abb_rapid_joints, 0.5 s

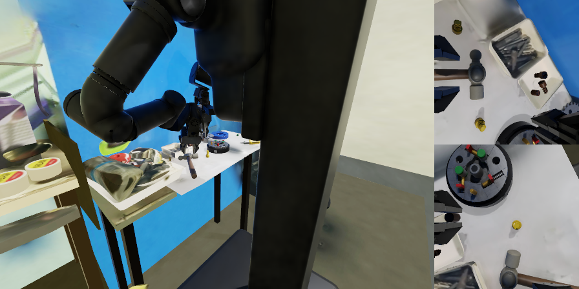R joints 68 -163 -24 -123 -13 18 23, 292 -140 84, 0 1 -100, 37 93 0, 13. L joints -15 40 -68 -129 74 47 66, 220 15 69, 44 -24 -86, -57 -82 -6, 35. Camera -402 537 393, 62 -70 -35, -75 -66 0
T_ROB_R: MoveAbsJ [67.6,-163.0,-23.8,-122.8,-12.9,18.5,23.3], vmax, fine, tool0;
T_ROB_R: g_MoveTo 13.3;
T_ROB_L: MoveAbsJ [-15.4,39.8,-68.2,-129.1,74.0,47.1,65.8], vmax, fine, tool0;
T_ROB_L: g_MoveTo 35.0;

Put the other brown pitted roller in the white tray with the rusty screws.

T_ROB_R: MoveAbsJ [69.6,-165.0,-25.5,-114.2,-3.3,7.7,27.2], vmax, fine, tool0;
T_ROB_R: g_MoveTo 0.0;
T_ROB_L: g_MoveTo 35.5;
